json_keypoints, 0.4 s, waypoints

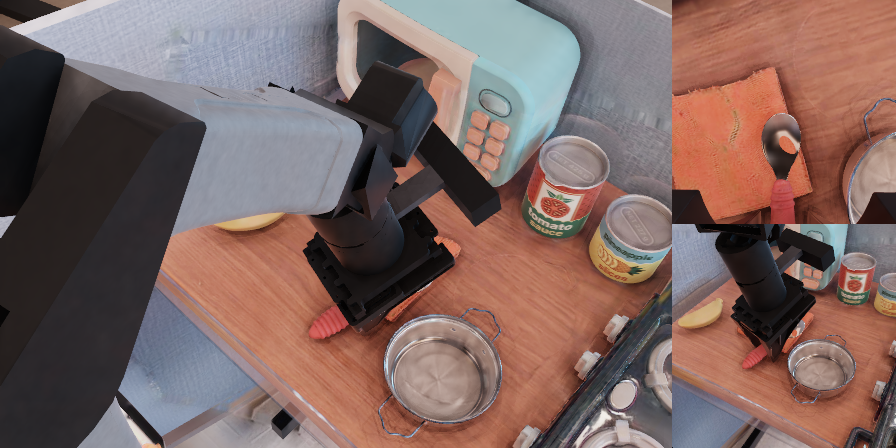R 276 48 14, 30 -11 -95, -30 -95 1, 39. Camera 33 -156 593, 42 40 -81, 68 -73 0
{"arm": {"points": [239.2, 60.8, 127.5, 284.5, 76.1, 13.5, 266.7, 19.6, 14.3]}}

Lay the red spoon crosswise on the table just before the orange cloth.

{"arm": {"points": [239.2, 59.9, 127.4, 281.2, 65.4, 13.6, 270.0, 29.5, 13.9]}}
